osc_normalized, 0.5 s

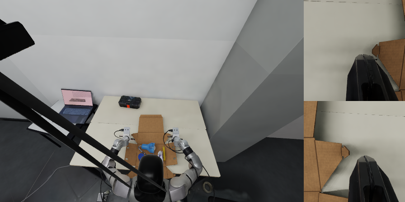R 417 -184 80, 69 4 -72, 6 -100 0, 0. L 394 217 84, 69 5 -72, 5 -100 -2, 0. Camera -79 -15 1034, 69 4 -72, 5 -100 0

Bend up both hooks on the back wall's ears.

[0.135, 0.023, -0.209, 0.002, 0.004, 0.003, 1.00, 0.132, -0.010, -0.215, -0.001, -0.005, -0.002, 1.00]
